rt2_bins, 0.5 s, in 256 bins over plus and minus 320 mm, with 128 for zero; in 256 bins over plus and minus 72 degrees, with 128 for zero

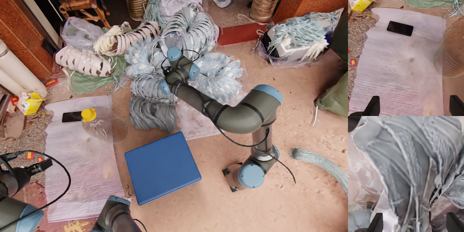R 693 -305 153, 2 -17 -98, 99 13 0, 81. L 376 458 447, 48 -2 -88, 1 -100 3, 88. Camera 117 -25 1172, 33 -13 -94, -36 -93 0

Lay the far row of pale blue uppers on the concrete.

0 128 127 121 128 128 129 138 128 128 128 128 128 128 0
